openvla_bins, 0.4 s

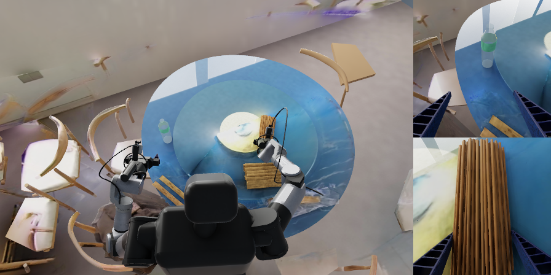R 375 24 1523, 16 -23 96, 98 17 -12, 89. L -311 86 1248, 8 -43 90, 100 6 -6, 103. Camera 1348, -1 -50 -86

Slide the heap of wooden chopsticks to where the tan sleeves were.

110 128 129 128 125 120 209 128 128 128 128 128 128 255
